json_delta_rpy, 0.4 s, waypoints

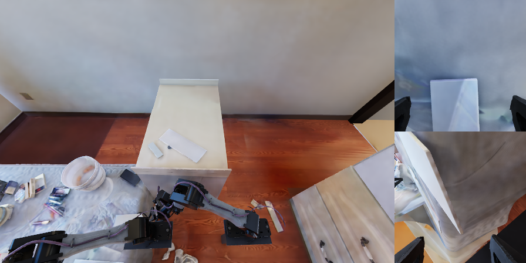R 70 264 29, -45 72 -53, 3 -58 -82, 57. L -111 669 38, -3 -10 -99, 99 -17 -1, 88. Camera -78 30 1046, 63 -4 -78, -3 -100 2

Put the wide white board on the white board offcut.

{"right": {"position": {"x": -3.0, "y": 1.8, "z": 0.8}, "rotation": {"roll": 1.5, "pitch": -1.2, "yaw": 0.5}, "grip": 0.65}, "left": {"position": {"x": -0.3, "y": 0.2, "z": 0.0}, "rotation": {"roll": 0.1, "pitch": 0.0, "yaw": 0.0}, "grip": 1.00}}
